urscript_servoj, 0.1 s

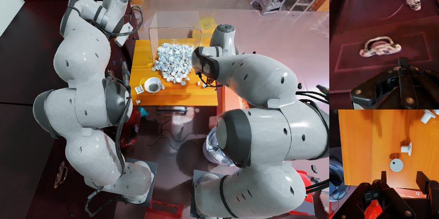R joints 7 16 1 -112 0 128 87, 601 -124 93, -1 1 -100, 98 17 -1, 58. L joints 1 17 15 -95 38 124 -84, 663 499 270, 12 63 -77, -98 19 0, 1. Camera 67 0 845, 36 12 -92, 16 -98 -7
servoj([0.1272, 0.2845, 0.0128, -1.9504, 0.0044, 2.2276, 1.5128]) # right
rq_move(89) # right
servoj([0.0140, 0.2982, 0.2607, -1.6517, 0.6660, 2.1606, -1.4653]) # left
rq_move(253) # left

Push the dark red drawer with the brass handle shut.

servoj([0.1279, 0.2877, 0.0129, -1.9561, -0.0037, 2.2420, 1.5213]) # right
servoj([0.0282, 0.2898, 0.2700, -1.6662, 0.6750, 2.1778, -1.4485]) # left
rq_move(255) # left
